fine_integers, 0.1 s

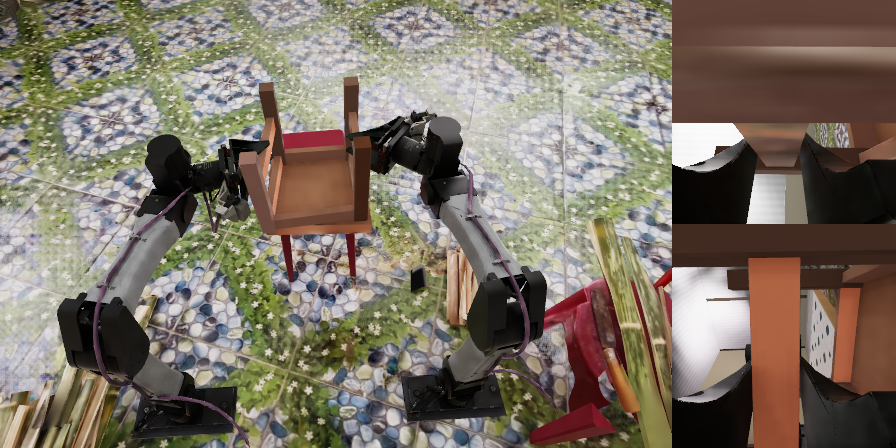R 433 -102 661, 62 78 -2, -3 0 -100, 34. L 416 83 661, 20 -98 0, -3 -1 -100, 34. Camera -153 -43 1234, 56 -2 -83, -5 -100 -2
43280,-10204,66140,-15186,5509,-5081,3396,41602,8256,66096,-2427,21282,-21350,3405

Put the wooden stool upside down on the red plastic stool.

50036,-10312,66224,-15055,5796,-5504,0,47977,8270,65924,-2236,21311,-21256,0
